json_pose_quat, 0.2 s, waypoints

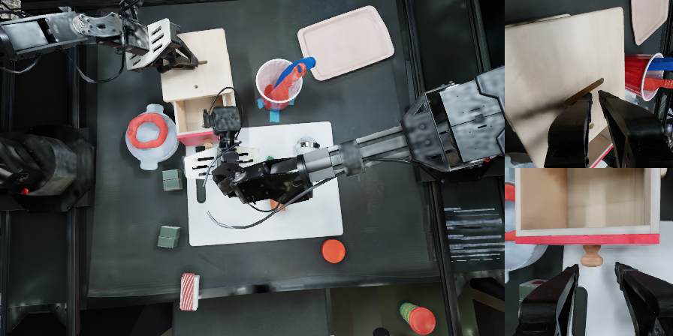R 9 94 57, 47 34 -81, 10 -94 -33, 37. L 187 114 123, 10 -67 -73, -5 -74 67, 6. Camera -119 9 706, 13 -1 -99, -7 -100 0
{"right": {"position": [0.009, 0.094, 0.057], "rotation": [0.177, -0.952, -0.006, -0.249], "gripper": 0.037}, "left": {"position": [0.187, 0.114, 0.123], "rotation": [0.360, 0.931, -0.003, 0.057], "gripper": 0.006}}

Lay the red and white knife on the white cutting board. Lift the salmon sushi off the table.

{"right": {"position": [-0.002, 0.079, 0.088], "rotation": [0.157, -0.955, -0.039, -0.247], "gripper": 0.038}, "left": {"position": [0.165, 0.119, 0.146], "rotation": [0.352, 0.934, -0.011, 0.057]}}
